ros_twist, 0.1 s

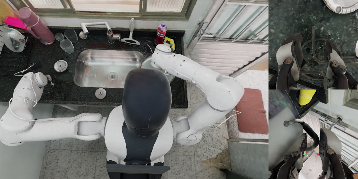R 496 -159 272, 68 -26 -69, 66 -19 73, 20. L 324 627 90, 42 20 -88, 43 -90 0, 34. Camera -34 24 1074, 29 1 -96, 4 -100 0

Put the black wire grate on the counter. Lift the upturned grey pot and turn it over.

right_twist: {linear: {x: -0.035, y: 0.085, z: 0.054}, angular: {x: -0.11, y: -0.48, z: 0.74}}
right_gripper: {position: 0.000}
left_twist: {linear: {x: 0.000, y: 0.000, z: 0.000}, angular: {x: 0.00, y: 0.00, z: 0.00}}
left_gripper: {position: 0.034}
